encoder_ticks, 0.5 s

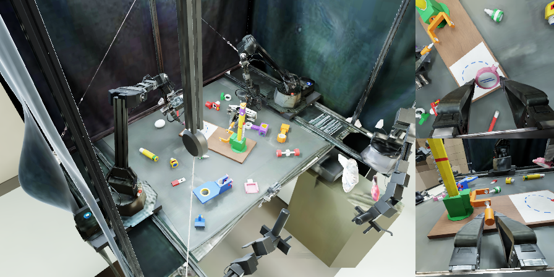R joints -40 45 60 -58 -100 -6, 44 -123 48, -30 95 3, 94 30 -12, 14. L joints 36 23 -1 -31 76 151, 163 59 106, -48 -19 -86, 20 93 -31, 41. Camera -682 661 1017, 54 -46 -71, -66 -75 0
1597,2556,2734,1392,906,1983,14,2456,2313,2034,1698,2918,3765,41

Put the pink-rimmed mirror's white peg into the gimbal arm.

1597,2555,2734,1392,906,1983,0,2388,2398,1941,1604,2950,3871,0
